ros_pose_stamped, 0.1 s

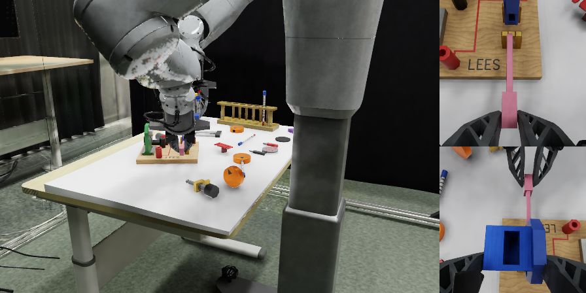R 392 -187 127, -22 45 -87, 89 45 1, 48. L 351 -60 60, 23 -43 -87, -89 -46 0, 12. Camera -139 736 389, 41 -85 -32, -90 -43 0
right_pose: {position: {x: 0.3920, y: -0.1865, z: 0.1269}, orientation: {x: -0.504, y: -0.824, z: -0.137, w: 0.218}}
right_gripper: {position: 0.0479}
left_pose: {position: {x: 0.3510, y: -0.0602, z: 0.0600}, orientation: {x: 0.826, y: -0.504, z: 0.217, w: 0.131}}
left_gripper: {position: 0.0116}

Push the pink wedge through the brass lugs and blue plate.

right_pose: {position: {x: 0.3919, y: -0.1866, z: 0.1261}, orientation: {x: -0.505, y: -0.823, z: -0.138, w: 0.220}}
right_gripper: {position: 0.0032}
left_pose: {position: {x: 0.3506, y: -0.0606, z: 0.0543}, orientation: {x: 0.825, y: -0.505, z: 0.217, w: 0.131}}
left_gripper: {position: 0.0000}
